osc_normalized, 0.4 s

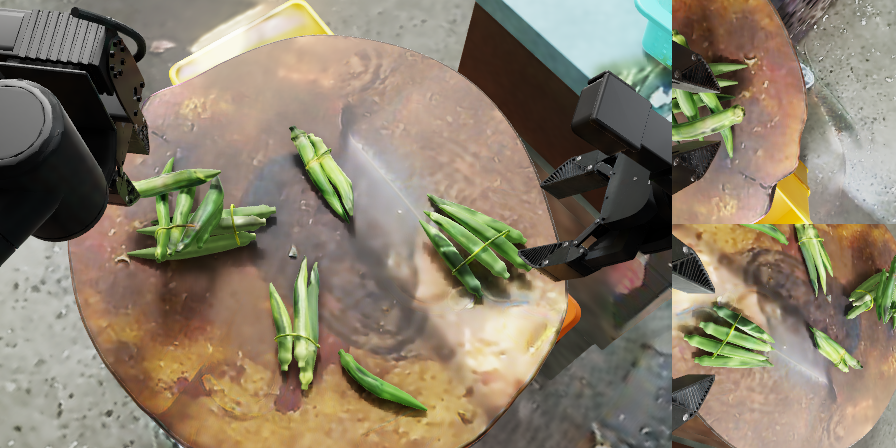R 401 -249 273, 29 41 -86, 82 -57 0, 74. L 557 141 241, 12 0 -99, 94 -33 11, 46. Camera 148 11 957, 39 -9 -92, -21 -98 0

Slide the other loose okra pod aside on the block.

[0.000, 0.000, 0.000, 0.000, 0.000, 0.000, -0.39, 0.004, -0.009, -0.069, -0.019, 0.016, 0.083, 0.16]
